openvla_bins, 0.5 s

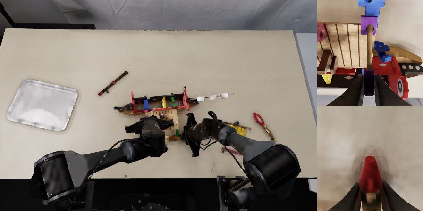R 109 127 932, -29 26 92, 10 96 -24, 22. L -39 55 851, -13 -23 96, -99 14 -9, 10. Camera 933, 2 -34 -94

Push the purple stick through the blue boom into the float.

128 128 128 128 128 128 0 129 136 134 128 128 128 0
